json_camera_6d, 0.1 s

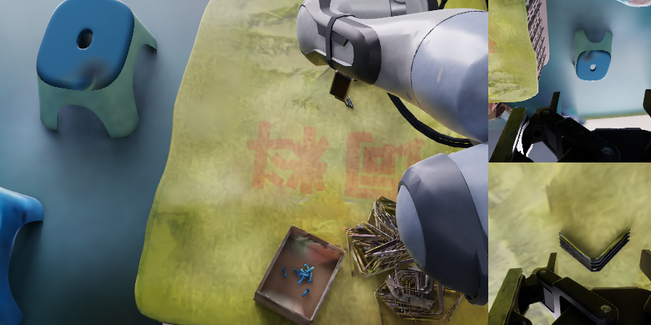R 194 -147 1098, 0 43 90, -50 78 -38, 88. L -337 -37 632, 4 -6 100, -100 -7 4, 88. Camera 950, 0 -43 -90
{"right": {"position": [0.194, -0.147, 1.098], "rotation": [0.865, 0.454, -0.215, -0.502, 0.779, -0.376], "gripper": 0.088}, "left": {"position": [-0.337, -0.037, 0.632], "rotation": [-0.063, 0.996, 0.062, -0.997, -0.065, 0.041], "gripper": 0.088}}

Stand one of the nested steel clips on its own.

{"right": {"position": [0.195, -0.145, 1.102], "rotation": [0.875, 0.436, -0.208, -0.483, 0.788, -0.381], "gripper": 0.088}, "left": {"position": [-0.337, -0.037, 0.632], "rotation": [-0.063, 0.996, 0.062, -0.997, -0.065, 0.041], "gripper": 0.088}}
